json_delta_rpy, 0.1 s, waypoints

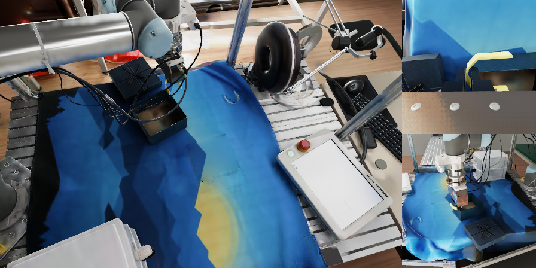R 555 298 107, -1 0 -100, 26 -97 -1, 7. Camera 478 -272 815, 17 43 -89, 97 -24 7

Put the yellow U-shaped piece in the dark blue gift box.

{"arm": {"position": {"x": -51.1, "y": -83.5, "z": -0.4}, "rotation": {"roll": -0.3, "pitch": -0.3, "yaw": -25.8}, "grip": 0.00}}
